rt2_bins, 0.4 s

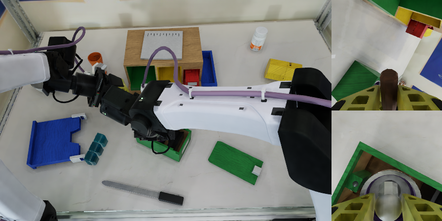R 259 65 62, 41 0 -91, -1 -100 0, 25. L 350 151 107, 12 -83 -54, 39 -46 80, 15. Camera -41 14 619, 54 4 -84, -1 -100 -5

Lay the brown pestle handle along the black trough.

0 129 127 128 127 127 128 144 128 128 128 128 128 128 255
